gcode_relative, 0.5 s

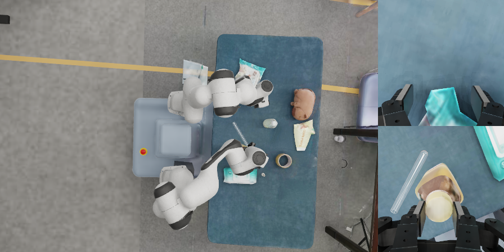R 336 -8 267, 2 0 -100, -40 -92 -1, 29. L 398 323 38, 1 -14 -99, -93 -37 4, 60. Camera -56 107 2014, 3 0 -100, 99 11 3

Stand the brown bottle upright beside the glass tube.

T1 G91 G1 X27.6 Y67.8 Z-1.3 A-0.2 B-0.1 C1.7 S13.8
T2 G91 G1 X-2.0 Y2.2 Z24.7
